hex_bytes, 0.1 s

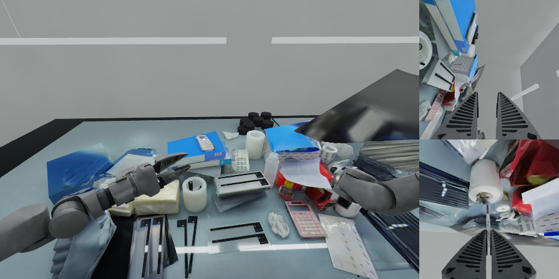R 625 507 528, 68 48 55, -62 -2 78, 7. L -89 365 481, 78 -2 63, -13 -98 14, 41. Base. Camera 699, 0 50 87, 100 0 0

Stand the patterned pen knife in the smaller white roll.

8747E984D7FF805817FFF800800800800800800A71800800800
